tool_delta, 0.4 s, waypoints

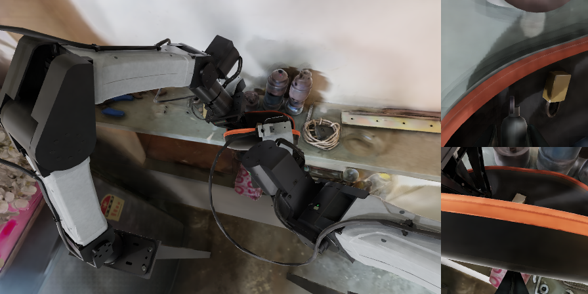R 53 465 217, -10 61 79, 99 -1 13, 0. L -5 522 322, 44 89 -8, 88 -45 -15, 18. Camera 554, -10 89 44, 99 11 0

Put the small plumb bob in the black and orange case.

R500500500500500500500 L498501502499499500496
